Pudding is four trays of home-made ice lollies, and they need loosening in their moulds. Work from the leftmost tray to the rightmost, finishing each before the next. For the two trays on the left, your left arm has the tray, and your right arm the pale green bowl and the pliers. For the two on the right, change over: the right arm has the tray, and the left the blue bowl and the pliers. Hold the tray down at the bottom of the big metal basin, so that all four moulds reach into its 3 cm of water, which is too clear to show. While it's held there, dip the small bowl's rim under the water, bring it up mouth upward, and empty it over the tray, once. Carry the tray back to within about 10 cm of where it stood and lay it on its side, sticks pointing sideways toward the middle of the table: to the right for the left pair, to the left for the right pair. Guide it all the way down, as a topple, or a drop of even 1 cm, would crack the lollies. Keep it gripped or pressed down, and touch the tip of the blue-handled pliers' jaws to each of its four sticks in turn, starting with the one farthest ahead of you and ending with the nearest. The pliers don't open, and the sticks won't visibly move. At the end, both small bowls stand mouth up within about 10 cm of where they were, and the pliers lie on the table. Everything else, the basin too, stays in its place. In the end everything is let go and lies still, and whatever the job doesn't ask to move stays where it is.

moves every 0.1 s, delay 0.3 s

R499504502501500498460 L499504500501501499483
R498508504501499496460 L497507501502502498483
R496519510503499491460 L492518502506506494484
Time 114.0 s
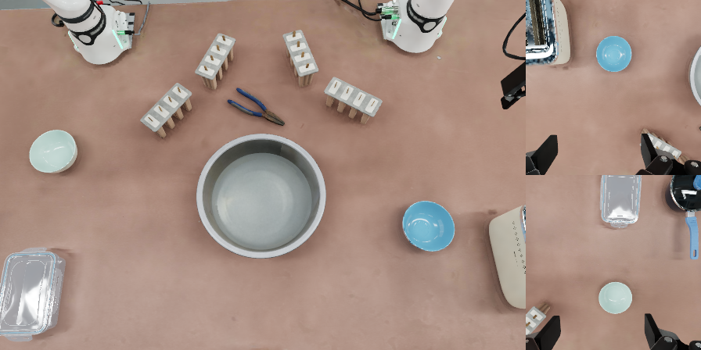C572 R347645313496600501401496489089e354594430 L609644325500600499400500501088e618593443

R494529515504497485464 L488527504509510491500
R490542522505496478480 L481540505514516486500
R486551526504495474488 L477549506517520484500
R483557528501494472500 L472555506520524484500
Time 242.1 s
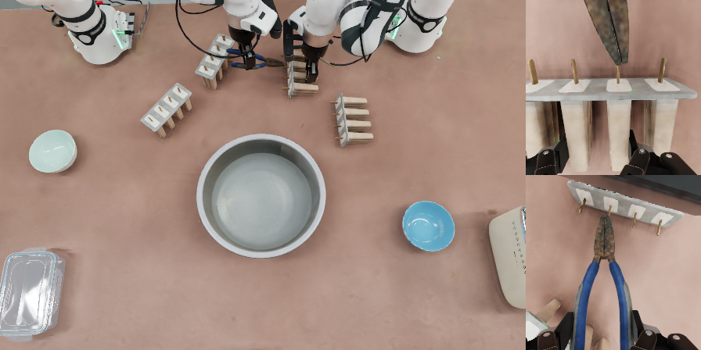C572 R480734416498600501530501405065e387599438 L529758420494600501499499600061e597599432

R506507501 L503503500
R506507501 L503503500
R505507501 L503503500
R503505500 L503503501
R502503499 L503503501
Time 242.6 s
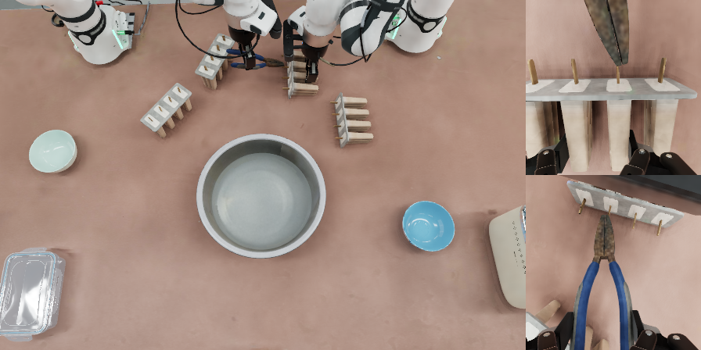C572 R480735416499600501530501405065e387599438 L529758420494600501499499600061e597599432

R501501498 L503503500
R500500497 L503503500
R500500497 L503503500
R500500497 L503503501
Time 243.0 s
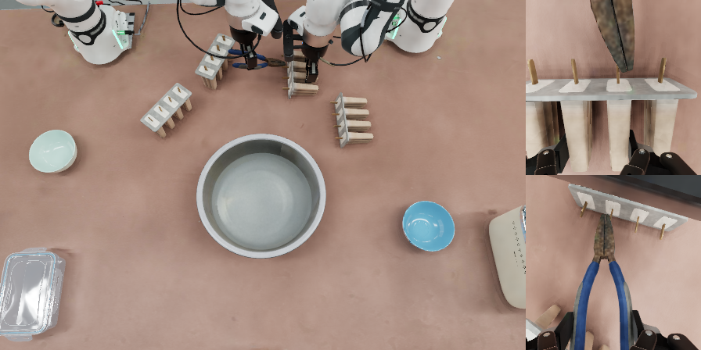C572 R481736417500600501530501405065e388600438 L529758420494600501499499600061e597599432

R500500498 L503503501
L503503501
L503503502
L503503502
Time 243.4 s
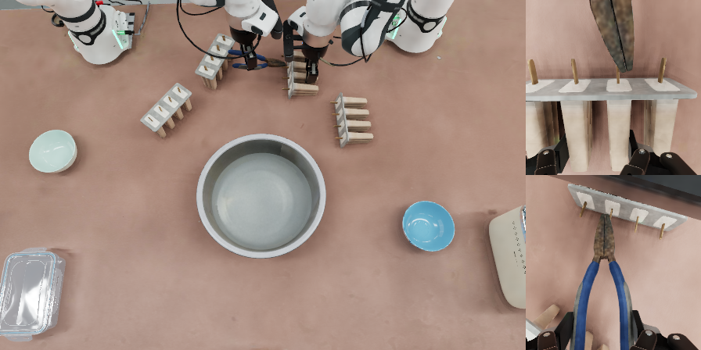C572 R481736416500600500530501405065e388600438 L529758419494600501499499600061e597599432

R500498500 L503503502
R500496500 L503503502
R500491503 L503503502
R500487506 L503503502
R499484515 L503503502
R498481523 L503503502
R497484529 L503503502
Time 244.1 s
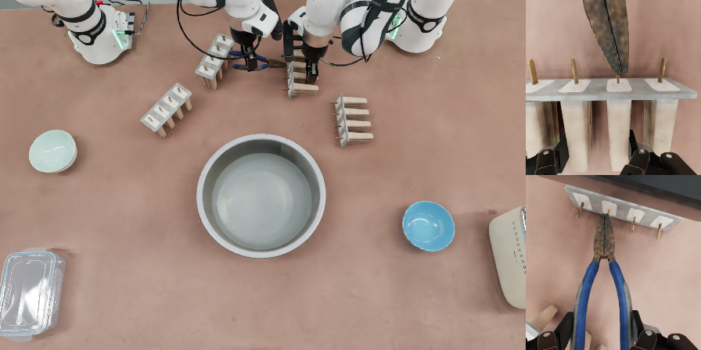C572 R481736416500600500529500404065e388600438 L529758419494600501499499600061e597599432

R495487532 L503503502
R494491528 L503503502
R492495522 L503503502
R490499515 L503503502
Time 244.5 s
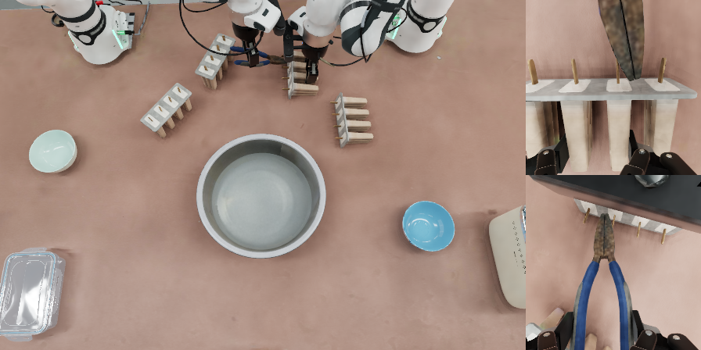C572 R483735419499600500529501404065e388600439 L529758419494600501499499600061e597599432

R490502510 L503503502
R491503508 L503503502
R494503508 L503503502
R496503507 L503503502
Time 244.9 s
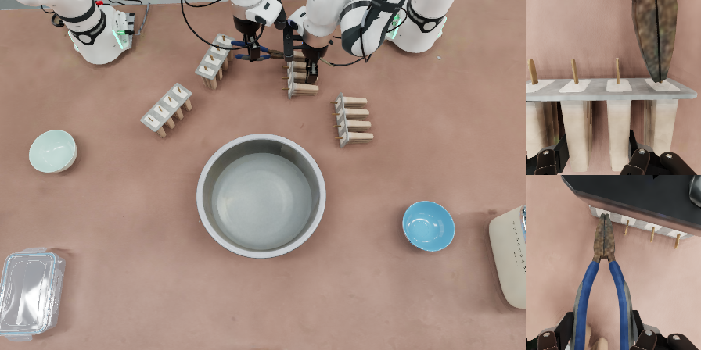C572 R483735424499600501529501404065e389599440 L529758419494600501499499600061e597599432

R496502507 L503503502
R497502507 L503503502
R497501507 L503503502
R497500507 L503503502
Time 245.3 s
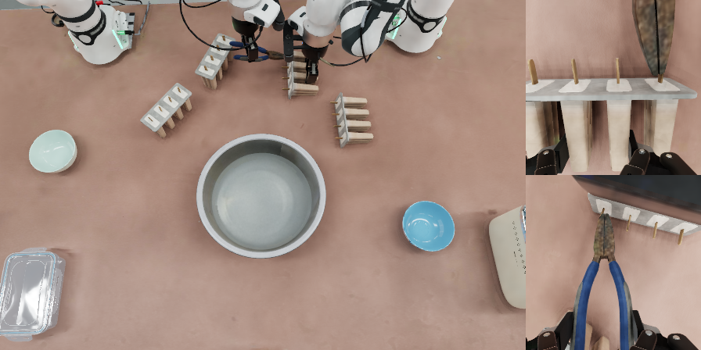C572 R481736424498600501529501404065e389600440 L529758419494600501499499600061e597599432

R497500507 L503503502
R497500507 L503503502
R497499507 L503503502
R497498507 L503503502
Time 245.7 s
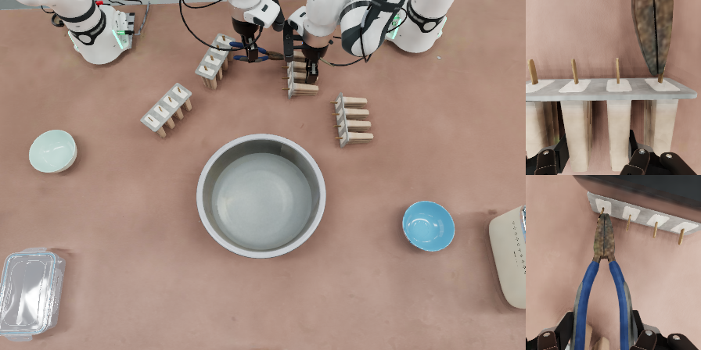C572 R481737424498600501528501404065e389600440 L529758419494600501499499600061e597599432

R497497507 L503503502
R497497507 L503503501
R497497506 L504503501
R497497505 L504503500
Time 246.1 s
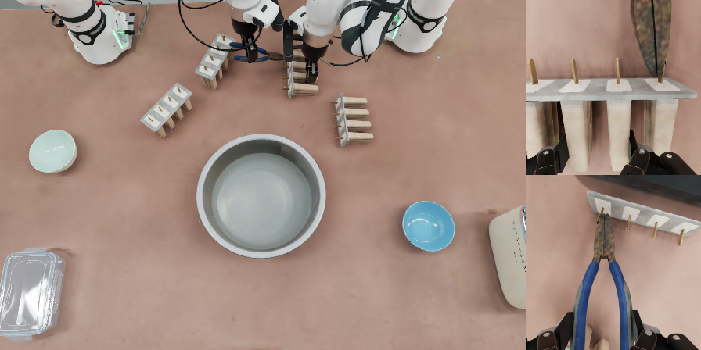C572 R481737424499600500528501404065e389600440 L529758420494600501500499600061e597599432

R497497505 L504503500
R497494505 L504503500
R496492505 L504503500
R495486503500500500490 L503502500
R493480502499501500490 L503502500
R486472495496507501490 L502501499500499500514
R480467487494512503490 L501501499500499500512
R469464473489523505490 L501500499500499500512
R462464461485532506490 L501500499500499500507
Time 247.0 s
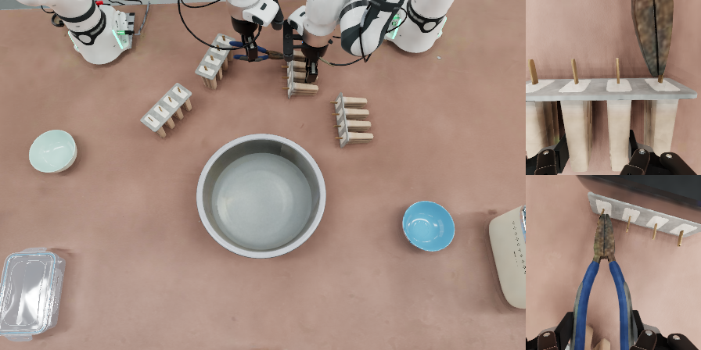C572 R481736425500600500528500404065e387599440 L529758420494600501500499600061e597599432

R456465452482540505490 L500498499
R453466448480546504490 L499497499
R454468451481550501490 L499493498498500499500
R456471455482552499490 L499489498496500498500
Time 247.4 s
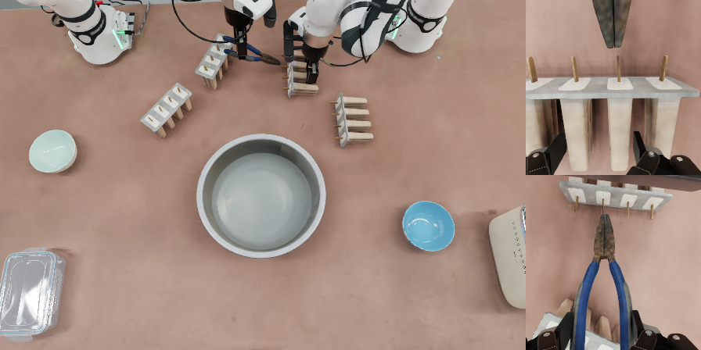C572 R475729420494599489506490401065e381596443 L529758420494600501499499600073e597599431

R463478462484553496490 L499481498494500497500
R469484466486554494490 L499474498492499496500
R479496469488555492490 L502466496490499495500
R487506471489555491490 L507460493488499495500
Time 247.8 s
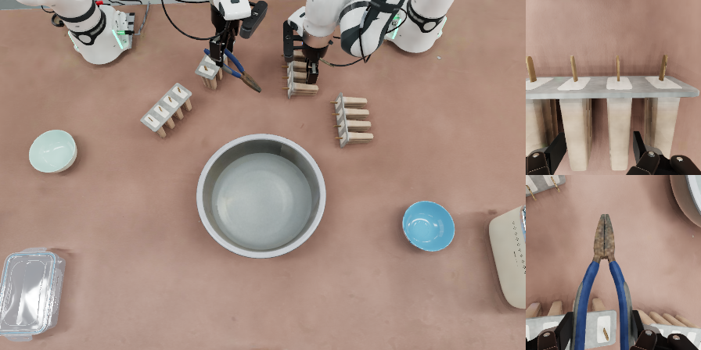C572 R464722407485596476458472414065e375594445 L529758420496600501500499600073e597599432

R497519466488553489490 L513456491487500495500
R507532462488552489490 L518454489486500495500
R517544455487548488490 L522457489486500495500
R523551449486545488490 L524461491487500496500
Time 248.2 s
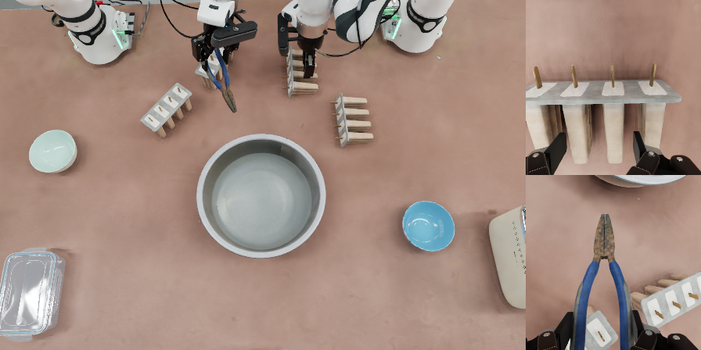C572 R459722400480594474417469453065e374594444 L527752422500600497499503600073e598596442

R526551444485538490490 L521469493490500498500
R526548442484533491490 L519476493492500499500
R524541444485527493490 L515484493494500500500
R522535447485524494490 L513490494496500500500
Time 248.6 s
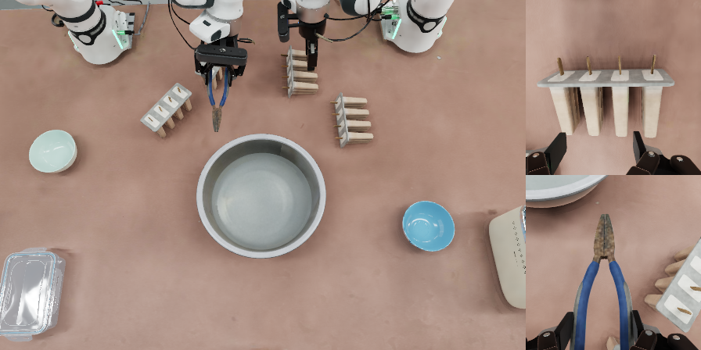C572 R461733391480594471402480502065e383598438 L530742421505599489499511599073e603594460

R519530453486519495490 L510494496
R517528457486516495490 L509495497
R513527464489512497490 L509495497
R509527469491509498490 L509495497
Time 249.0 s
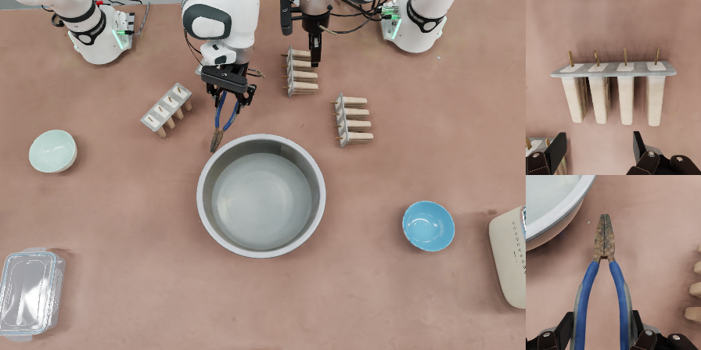C572 R467746378479591464405491531065e396605430 L532738420506598484500516599073e607594468

R506525475493506499490 L508495497
R504523479495504500490 L506494497
R503518482496502501490 L503495498
R502513483496502501490 L501497499
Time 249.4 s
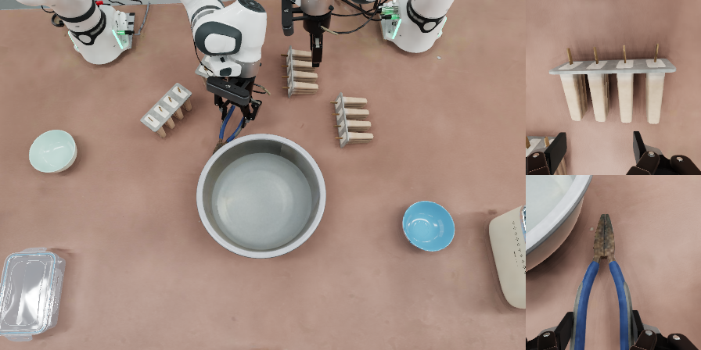C572 R470755372479589459409498542065e404612427 L533738420506599484500516599073e607594469

R502508482496501501490
R501504483496501501490
R501501483496501501490 L499503502
R500500483497501501490 L499503502
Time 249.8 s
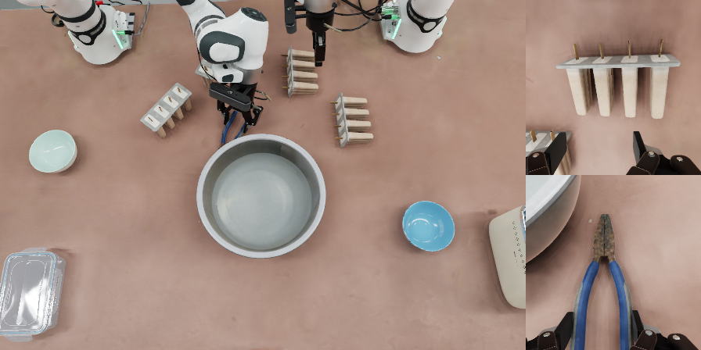C572 R471761372479589459410499544065e408615426 L534736419506598482500518598073e609594473

R500500483497501501490e504505496 L499503502
R500500483497501501490 L498502502
R499500483497501501490 L498502502
R499501485497502501490 L498502502
R498501489 L498502502
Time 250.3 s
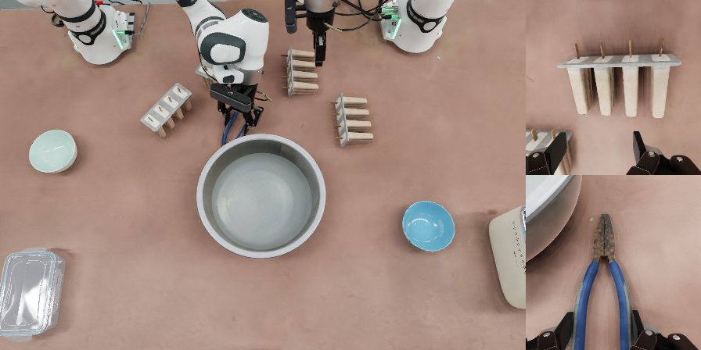C572 R472761371479588458410500544065e409616426 L535736419506598481500519598073e609594473

R498501494 L498502502
L498502501
R499499501 L498502501
R499499502 L497501500
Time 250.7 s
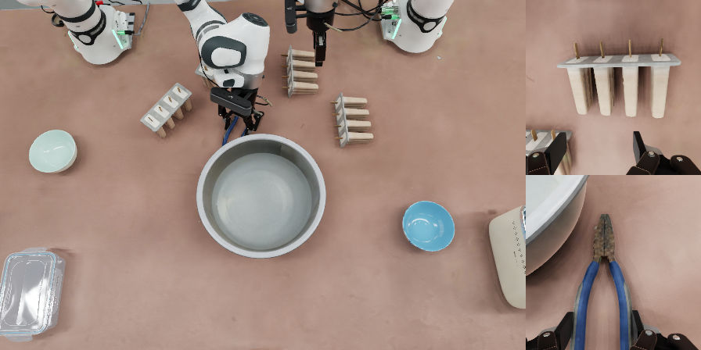C572 R472762367478587456411500545065e409617425 L535736419506598482500518598073e609594473

R499499502 L497500500
R500499503 L497499499
R500499503 L497499498
R500499503 L498499498
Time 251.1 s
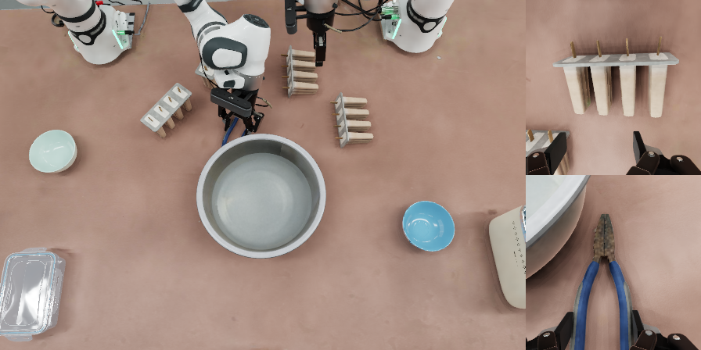C572 R471762367478587456411500545065e410617425 L535737420507598483500517598073e609594472

R500499502 L499499498
R500499502
hold
hold
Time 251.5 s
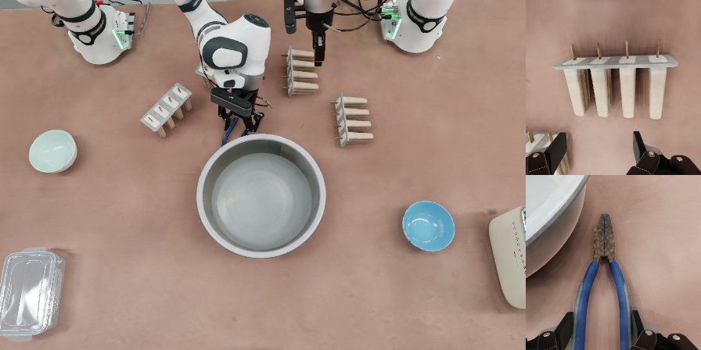C572 R471762367478587456411500545065e410617425 L534737419506598483500517598073e609594472

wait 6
R499498500500500500519 L503500497500498499461
R499497500500500500519 L506500494500497499461
R499496500500500500519 L516499483500493497463
R499496500501500500509 L526499475500489495481
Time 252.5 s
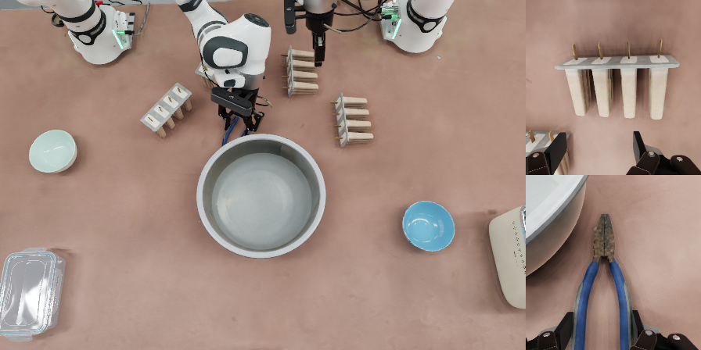C572 R472762367478587456411500545065e410617425 L534737419506598483500517598072e609594472

R500495502 L541497461499482493500
R500494503 L551494451498477491500
R501488506502498501500 L559490441494472490500
R502482508502497502500 L563486436491469488500
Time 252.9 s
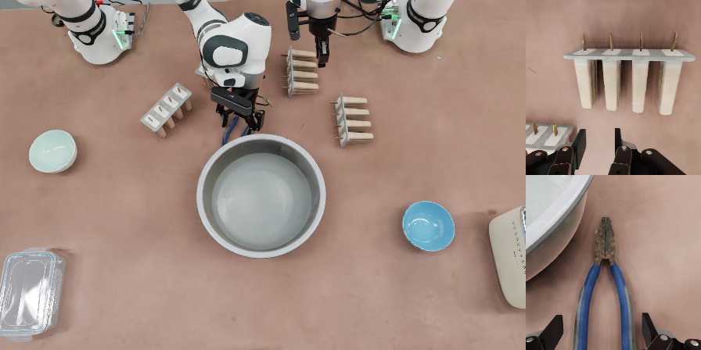C572 R472760367478587455411500545084e409617426 L540737414511598485492516598034e608594471

R504476510505491505487 L564482433487465488500
R507471511507486508487 L562479431484463488500
R510471512511477513488 L558478429479462490500
R513472512515470517500 L553478428476461491500
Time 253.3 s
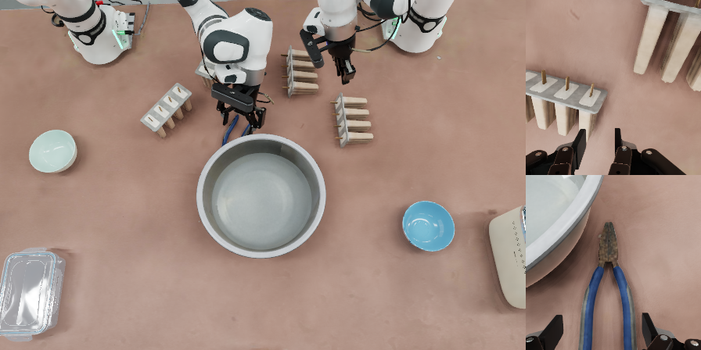C572 R473755367477586454410500543084e407615427 L558736396525596486465522591034e606594468

R515474512518463520500 L546480427473461494500
R517476511520459522500 L540483426471461497500
R517478513522456523500 L536487424469462502500
R518480514523455523500 L533491422467464506500
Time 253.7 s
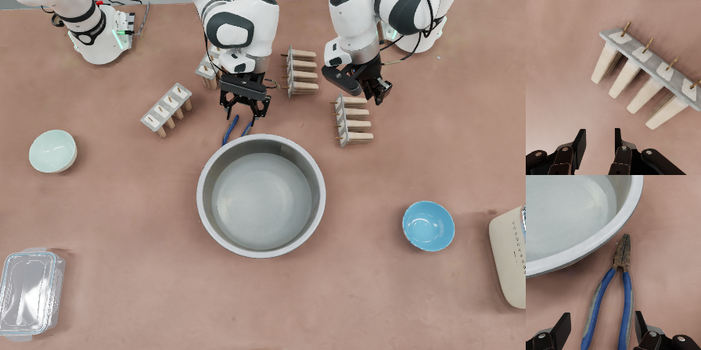C572 R476746370476585454403484520071e404612428 L574730376539590479440542568034e603594463

R517483517524454522500 L532497422467466511500
R516485519525453521500 L530502422466468515500
R514487521526453520500 L529510425467472520500
R513489522527453519500 L528515428467475524500
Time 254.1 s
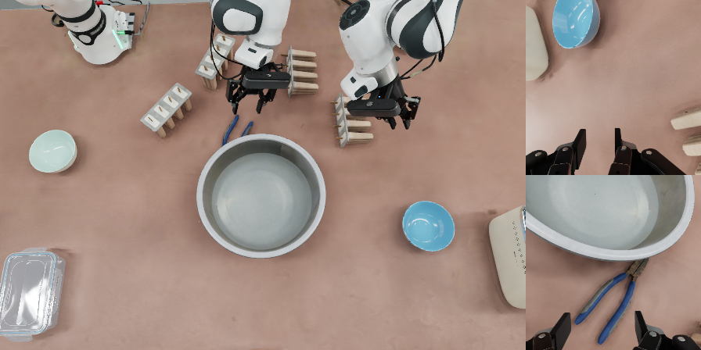C572 R482736373474587457416458466071e402610428 L590724350550580466421558519034e606594449

R511491523528453518500 L528522435470479527500
R510493524528453517500 L529525441472482528500
R509496526529452515500 L526526450476486528500
R508498527530452514500 L524526456478488528500
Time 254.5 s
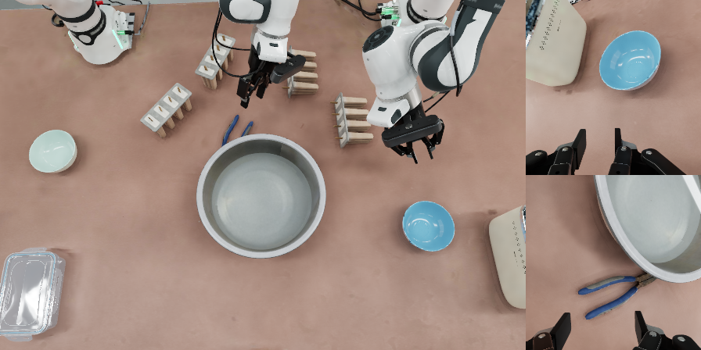C572 R485731378473589463449454428071e401610427 L600726330547574452412544481034e614595434

R506500528531452513500 L520524463481491526500
R506502529531452512500 L518522468483493525500
R505505529532453510500 L513518475487495522500
R505507530533453509500 L510516480489497519500
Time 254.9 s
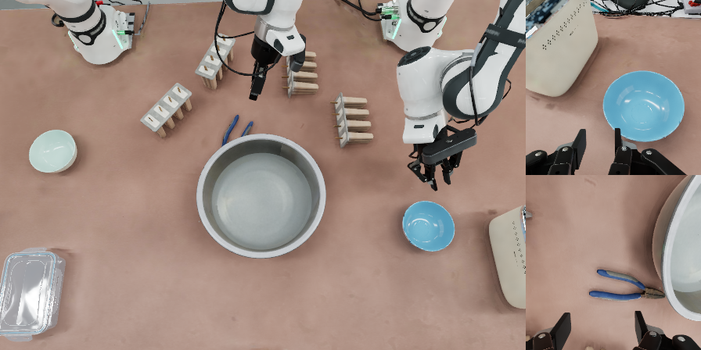C572 R486727385472591471500470405071e400610425 L611733315536571439409512460034e626600422

R504510530534453508500 L504511486492498514500
R504512530535453508500 L500507490495499510500
R504514529536453507500 L495504495497500507500e516507495
R504516529537454506500 L492500497498501504500e514505498
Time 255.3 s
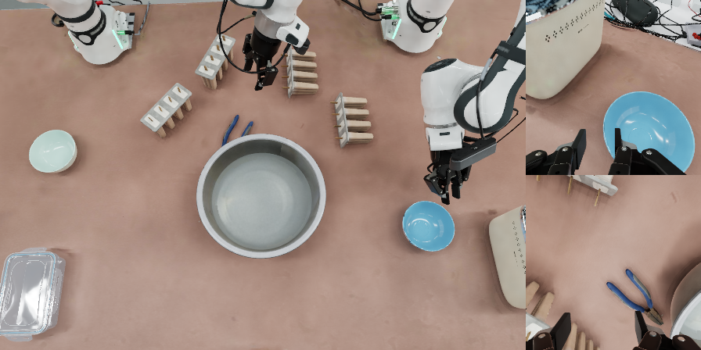C572 R484725393469594482555502416071e399610423 L619739307526567430413485454034e635605416

R504518529538454505500 L492499498498502503500
R503518529539455504500 L494499499498502502500
R503519529540456503500 L494500499
R502519529541456503500 L493499499
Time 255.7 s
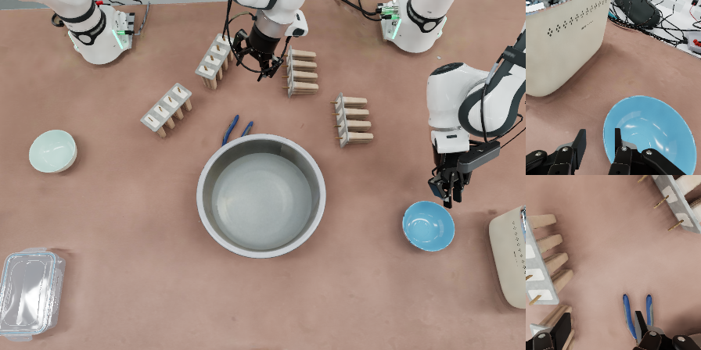C572 R482726399465593492583527451071e399611420 L619740306524567430414481453034e639607414

R501520528543457502500 L494499500
R501520528544458502500 L496499500e510503500
R500521526545460502500 Le512504501
R500521525546461501500 L501501502
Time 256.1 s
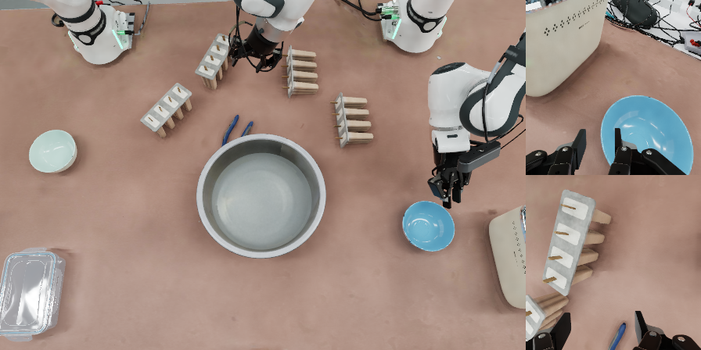C572 R479729405457590503590543506071e402616414 L618740306522567429413480454034e641607414

R501522523546464501500 L503504504
R501521521545466500500 L502504505
R503520517541471499500 L500502504
R504519513536476498500 L499499502e508502502
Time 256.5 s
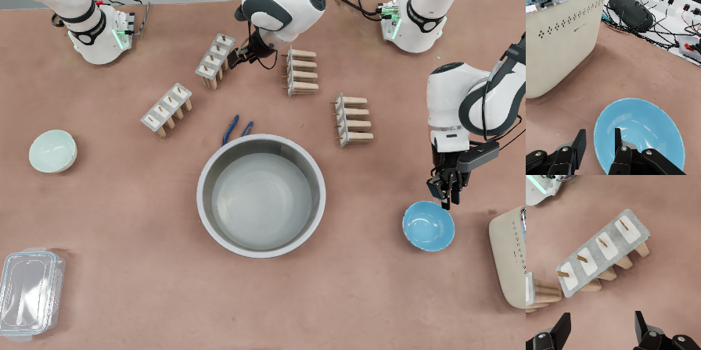C572 R474732411446583514572537559071e405624408 L618739305521566428414477454034e644608415

R506516510528484498500 L500498501e509502502
R507513508522489497500
R509510506515494497500 L502501501
R509508505511497497500e502520488 L501502500
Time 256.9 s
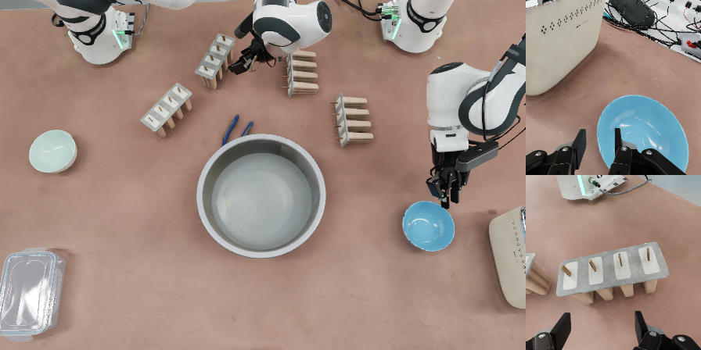C572 R472736415436573523548515586071e410634403 L617740306521566428413478455034e645609414

R508507504508499497500e501517489
R508507504508500497500
R507508504508501497500
R506508504508501498500
